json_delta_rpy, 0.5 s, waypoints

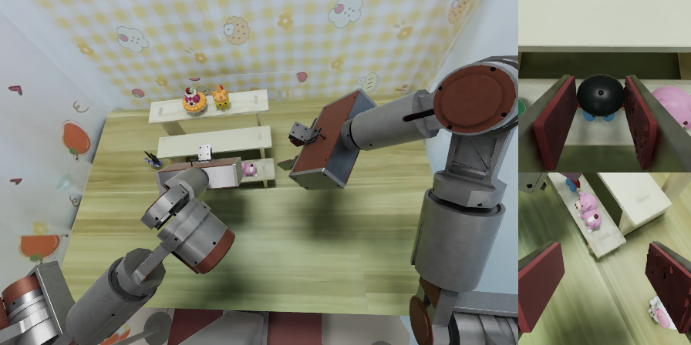R 444 -143 195, 21 54 -81, 93 -37 0, 52. L 456 43 101, 58 9 -81, 16 -99 0, 30. Camera 217 -140 627, 39 12 -91, 10 -99 -10

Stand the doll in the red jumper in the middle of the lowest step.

{"right": {"position": {"x": -0.2, "y": -0.2, "z": 0.4}, "rotation": {"roll": 0.1, "pitch": -0.1, "yaw": 0.1}}, "left": {"position": {"x": 0.0, "y": 0.0, "z": -2.0}, "rotation": {"roll": 0.1, "pitch": -1.1, "yaw": 0.0}, "grip": 0.15}}
